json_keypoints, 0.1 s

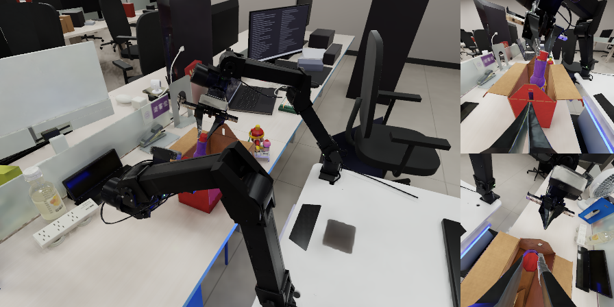R 351 53 266, -12 77 -62, 89 36 27, 23. L 364 163 210, 11 -98 -16, -99 -11 -1, 0. Camera -26 613 688, 37 -72 -59, -89 -46 0
{"right": {"points": [365.2, -40.2, 340.2, 331.5, 45.1, 259.7, 370.2, 60.6, 271.6]}, "left": {"points": [350.5, 280.3, 229.3, 353.9, 161.5, 210.0, 373.8, 163.7, 210.1]}}

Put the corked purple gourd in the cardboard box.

{"right": {"points": [372.8, -26.1, 302.8, 342.5, 54.8, 219.0, 360.9, 62.3, 221.9]}, "left": {"points": [350.5, 280.2, 229.0, 354.0, 161.4, 209.7, 373.9, 163.6, 209.8]}}
